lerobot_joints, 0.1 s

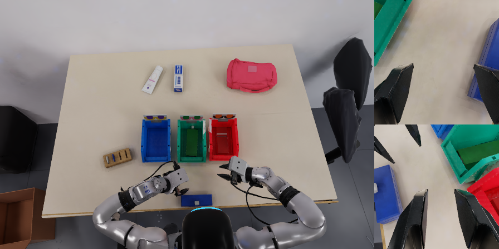R joints -86 -94 95 -22 75 2 36, 250 -87 125, 23 81 -54, 95 -30 -5, 27. L joints -47 66 -39 -39 -66 56 -5, 223 53 66, 27 -61 -75, -92 -40 -1, 62. Camera 33 38 1035, 41 0 -91, 0 -100 0
{"right_j1.pos": -86.4, "right_j2.pos": -94.4, "right_j3.pos": 95.1, "right_j4.pos": -21.9, "right_j5.pos": 74.6, "right_j6.pos": 2.2, "right_j7.pos": 35.9, "right_grip.pos": 33, "left_j1.pos": -46.6, "left_j2.pos": 66.3, "left_j3.pos": -38.6, "left_j4.pos": -38.9, "left_j5.pos": -65.9, "left_j6.pos": 56.5, "left_j7.pos": -5.5, "left_grip.pos": 75}

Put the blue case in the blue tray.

{"right_j1.pos": -86.4, "right_j2.pos": -94.4, "right_j3.pos": 95.1, "right_j4.pos": -21.9, "right_j5.pos": 74.6, "right_j6.pos": 2.2, "right_j7.pos": 35.9, "right_grip.pos": 33, "left_j1.pos": -42.4, "left_j2.pos": 75.1, "left_j3.pos": -44.8, "left_j4.pos": -44.7, "left_j5.pos": -49.1, "left_j6.pos": 44.4, "left_j7.pos": -24.3, "left_grip.pos": 76}
